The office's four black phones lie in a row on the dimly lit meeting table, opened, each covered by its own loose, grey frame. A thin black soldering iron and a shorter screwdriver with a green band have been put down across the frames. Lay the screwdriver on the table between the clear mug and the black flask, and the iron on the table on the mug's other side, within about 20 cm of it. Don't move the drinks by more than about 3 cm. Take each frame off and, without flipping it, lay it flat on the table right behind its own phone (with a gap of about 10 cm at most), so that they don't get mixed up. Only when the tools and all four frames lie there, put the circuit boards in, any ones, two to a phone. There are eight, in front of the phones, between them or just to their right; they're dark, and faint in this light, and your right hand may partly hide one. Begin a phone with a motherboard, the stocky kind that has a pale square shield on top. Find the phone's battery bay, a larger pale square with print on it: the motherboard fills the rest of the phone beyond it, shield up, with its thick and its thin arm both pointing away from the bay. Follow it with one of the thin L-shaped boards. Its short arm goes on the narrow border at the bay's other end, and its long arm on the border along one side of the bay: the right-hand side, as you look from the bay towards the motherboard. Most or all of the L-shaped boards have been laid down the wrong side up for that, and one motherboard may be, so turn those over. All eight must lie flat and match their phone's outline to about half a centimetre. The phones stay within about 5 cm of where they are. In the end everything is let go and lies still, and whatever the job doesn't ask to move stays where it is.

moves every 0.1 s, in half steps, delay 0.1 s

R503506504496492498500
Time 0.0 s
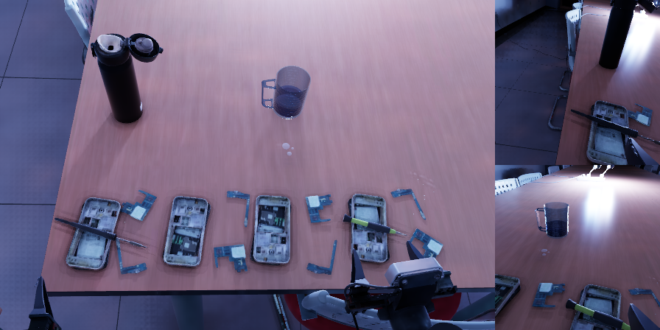C559 R566681320483511598599499517089 L422684304493514599599492508089

R507512511495484495500
R504514517491472491492
R501512520491464489492
R503508523494458487489
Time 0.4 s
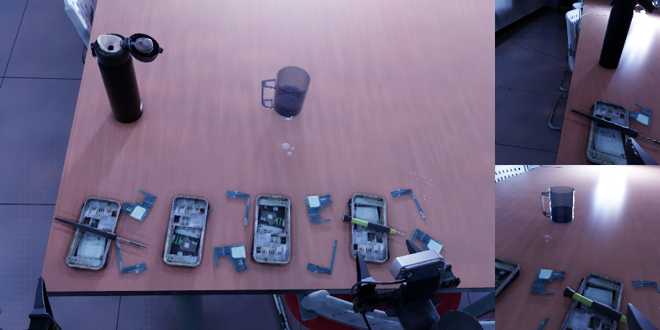C559 R568686322475520595597498526084 L422684304493514599599492508089

R503504523496456485493
R505506523496454483490
R507510523494456483493
R507516523492456483491
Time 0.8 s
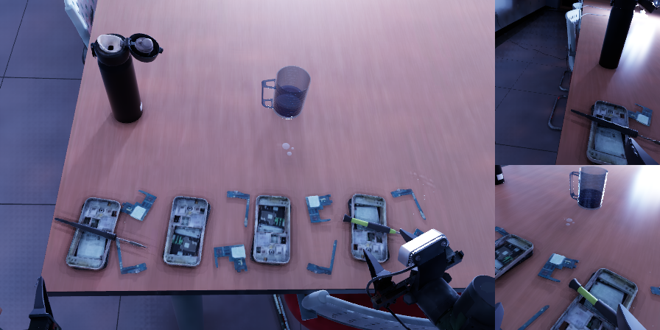C559 R570689327454530584587496549071 L422684304493514599599492508089

R505522521490458485494
R508528519488458486491
R508528517488458486493
R506528515486458486490
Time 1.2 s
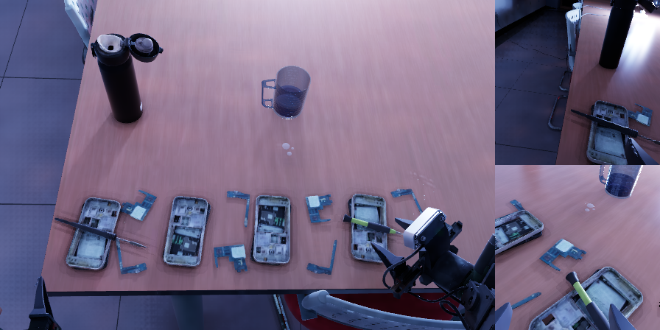C559 R573693333438541567572494570061 L422684304493514599599492508089

R504526513485458488493
R505526511485458490490
R505526507485462490493
R500518500489472493500
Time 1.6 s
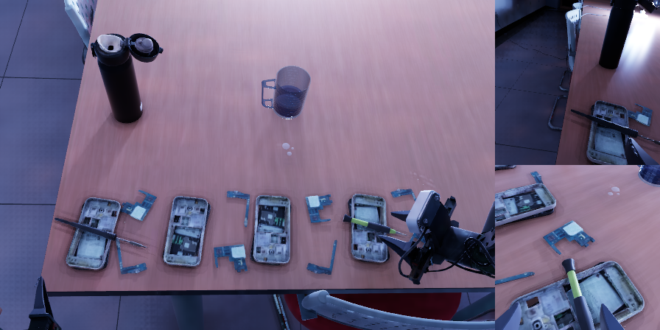C559 R576698338428551547552495585049 L422684304493514599599492508089

R498514498491478495494
R500512502491480495495
R502512502491482495500
R500508500490484497500
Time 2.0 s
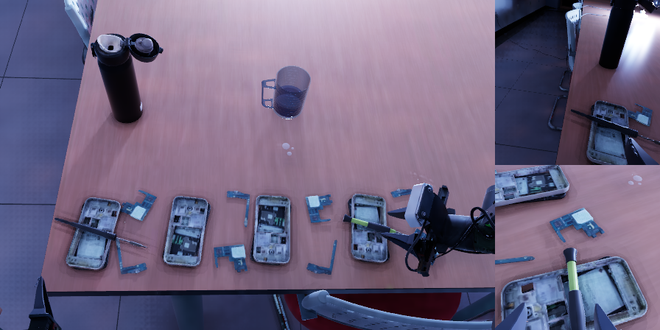C559 R577701340425557534539497592042 L422684304493514599599492508089

R499504496492488499500
R499504496492488499500
R498506498490488499500
R498506500492488499500
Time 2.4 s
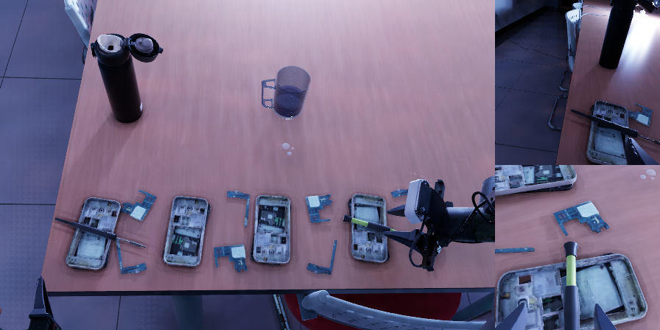C559 R578703341424560526531498595042 L422684304493514599599492508089

R497504496494492501500
R497500492494496501500
R495496491
R495496491
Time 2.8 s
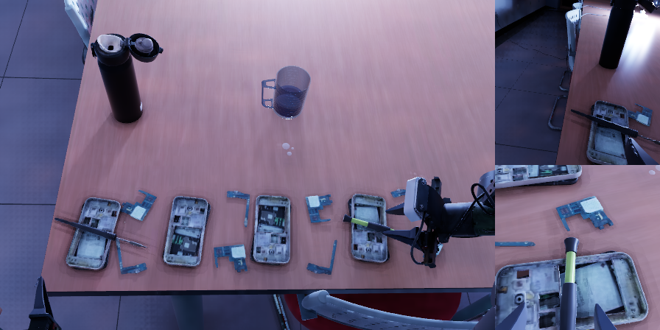C559 R579704342424562521527500596042 L422684304493514599599492508089

R495496493
R497496494
R497496496
R499498496
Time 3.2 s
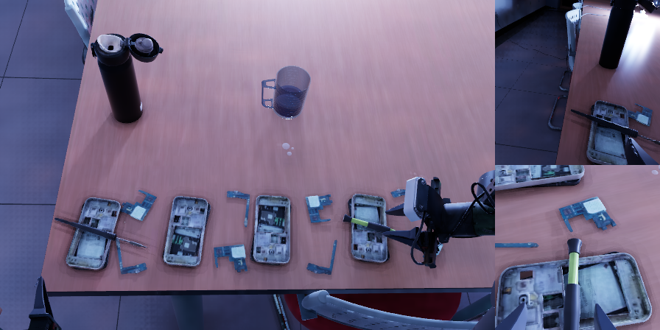C559 R578704341424562520527501596042 L422684304493514599599492508089

hold
hold
hold
R491514509
R482530516504500501500
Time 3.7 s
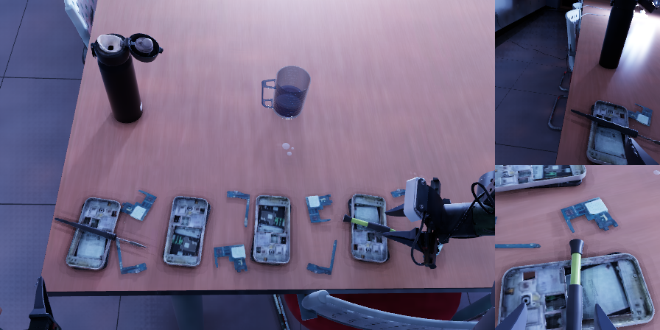C559 R578704341424561520527502596042 L422684304493514599599492508089

R482538518
R488534515
R495526511
R495522507
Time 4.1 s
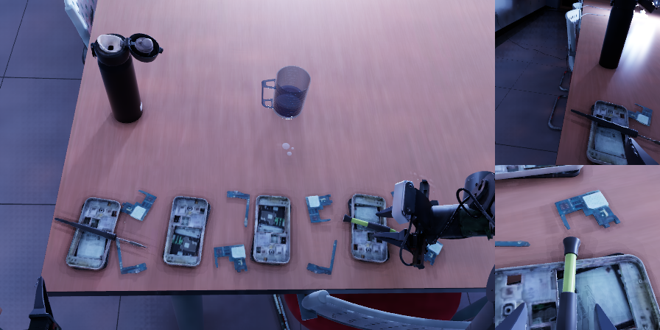C559 R575710343424562520526500597042 L422684304493514599599492508089

R495516505
R496510503
R498504502
hold
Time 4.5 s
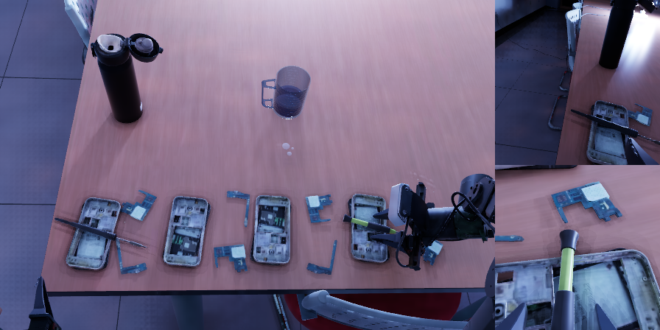C559 R575713343424562520526500597042 L422684304493514599599492508089

R498500502500500502460
R498500502500500502460
R498500502500500502473
R498498502502500502488
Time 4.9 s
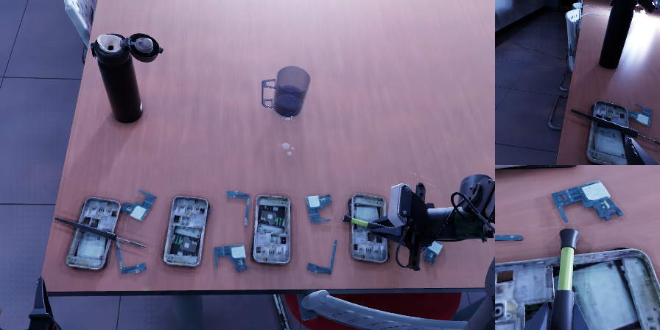C559 R575713343424562520526500597014 L422684304493514599599492508089

R498498502502500502488
R498498502502500502488
R500482502
R500466502
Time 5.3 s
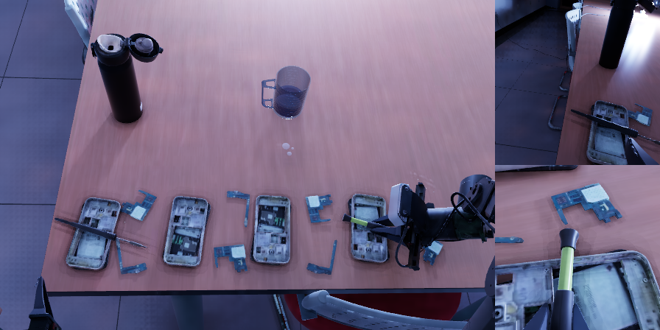C559 R575713343424561520526501597014 L422684304493514599599492508089

R500454500
R500450500
R498468498
R498484498
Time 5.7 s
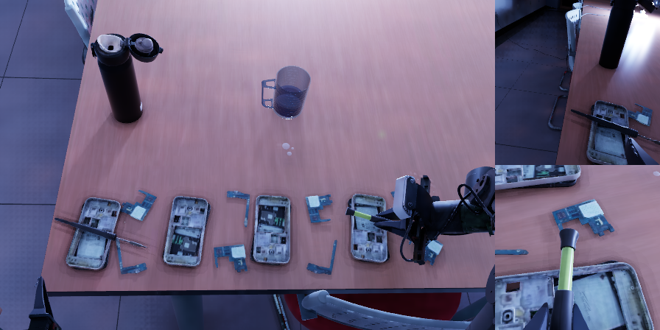C559 R575706344423561521526500596014 L422684304493514599599492508089

R500494498
R500496498
R500496500
hold
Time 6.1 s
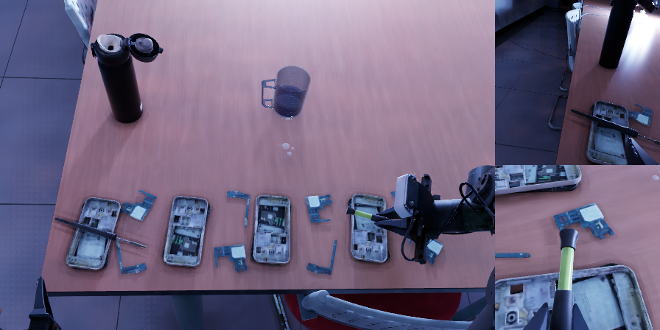C559 R575705344423561520526501596014 L422684304493514599599492508089

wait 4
R480500516500504500490
R458500529500510500490
R440502543498516500490
R437502548498520502490
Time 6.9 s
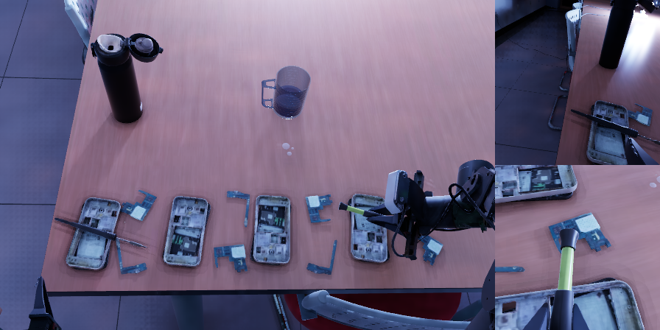C559 R570705346424561522528500596014 L422684304493514599599492508089

R441504551500520502490
R443504551500520500490
R445504553498522498490
R443504555498522498490
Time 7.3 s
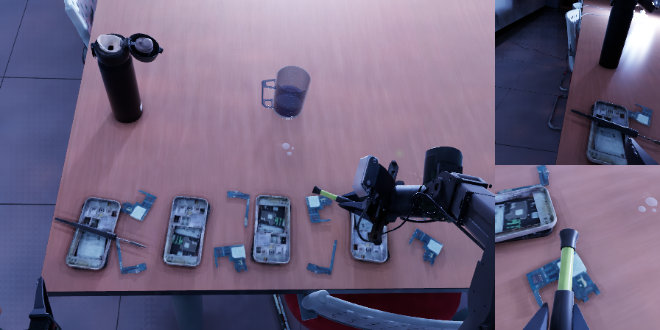C559 R557705354426560529537502593014 L422684304493514599599492508089

R467504540500518498490
R467504540500518498490
R458506547501520496490
R441506555502520496490
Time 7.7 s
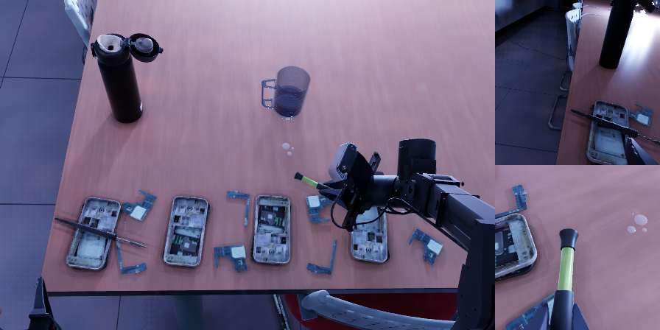C559 R548706360429561535546502589014 L422684304493514599599492508089

R462506542502516498490
R466502544502518498490
R457502551502520498490
R440502559502520498490
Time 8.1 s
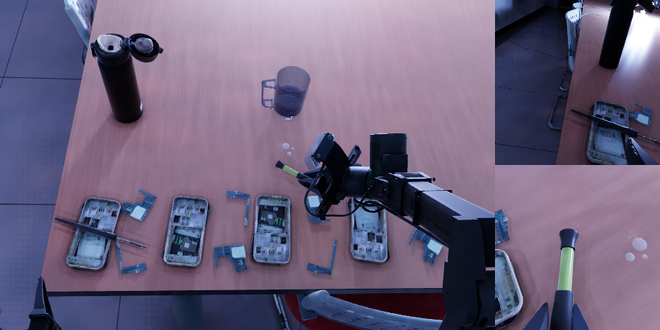C559 R539707367432562540553503585014 L422684304493514599599492508089

R462502544502516498490
R468500546502518498490
R459500553504520499490
R444500561504522499490
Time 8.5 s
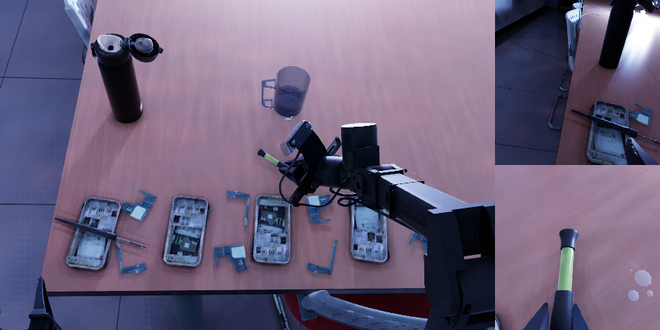C559 R530708373436563544559503581014 L422684304493514599599492508089

R462500544504518499490
R468500548504520499490
R460500557504520499490
R447498566504522499490
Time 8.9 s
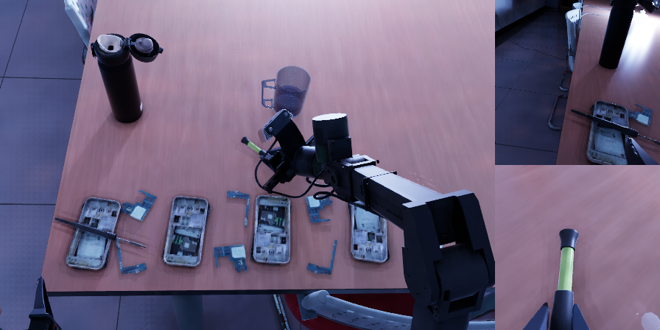C559 R521709380441564549566503575014 L422684304493514599599492508089

R464498544504516501490
R470500547504518501490
R464500558504522501490
R453500569504524499490
